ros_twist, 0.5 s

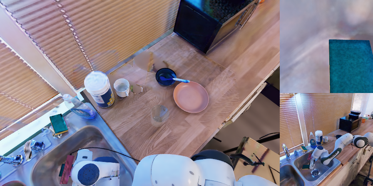R 756 382 142, 38 26 -89, 58 -82 0, 49. Camera 511 168 1025, 27 -35 -90, -79 -61 0

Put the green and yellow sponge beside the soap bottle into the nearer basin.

twist: {linear: {x: 0.004, y: 0.011, z: -0.078}, angular: {x: 0.00, y: 0.00, z: 0.07}}
gripper: {position: 0.038}
